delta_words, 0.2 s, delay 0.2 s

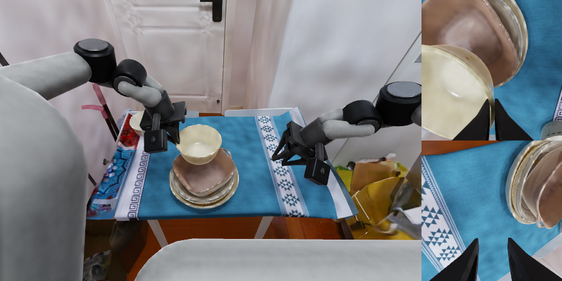R 176 412 330, -49 87 8, -86 -50 12, 29. L -88 386 373, 23 97 1, -97 23 1, 5. Base. Camera 547, 0 72 69, 100 0 0

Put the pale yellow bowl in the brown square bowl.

R tipaway 0 open 1 L right 4 down 58 near 19 cw 3 tipleft 1 close 5 B500500500
